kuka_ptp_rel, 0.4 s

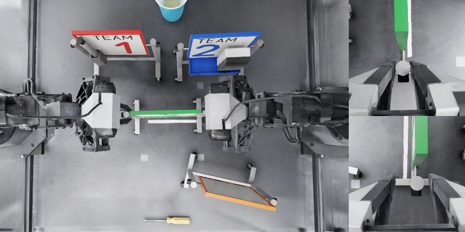R joints -3 -14 36 3 34 -8, 16 -79 179, -2 57 -82, 100 5 1, 36. L joints 3 -18 40 -2 33 5, 17 101 172, 1 -57 -82, -100 -1 -1, 14. Camera -7 -9 722, 4 0 -100, 0 -100 0

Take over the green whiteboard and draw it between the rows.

R: PTP_REL {A1 0.00, A2 0.22, A3 -0.23, A4 -0.20, A5 0.04, A6 0.05}
R: GRIP(0.0)
L: PTP_REL {A1 0.13, A2 -0.29, A3 0.11, A4 0.43, A5 0.05, A6 0.16}
L: GRIP(0.0)
